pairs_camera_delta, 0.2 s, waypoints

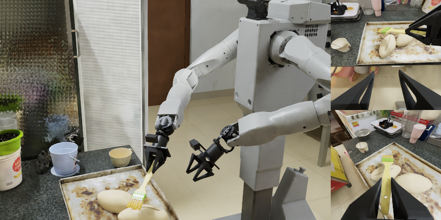R -58 232 1484, -29 78 -56, -93 -9 36, 22. L 103 247 1460, -71 71 -1, -34 -32 88, 58. Base. Camera 909, 0 -94 -34

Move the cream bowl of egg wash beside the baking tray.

R: position x=-30 y=-12 z=+21 rotation rx=+0.0 ry=+0.7 rz=+0.6 grip=-22 | L: position x=+0 y=+0 z=+0 rotation rx=+0.1 ry=+0.1 rz=+0.0 grip=+1 | base forward=+0 left=+0 turn_left=+0.0
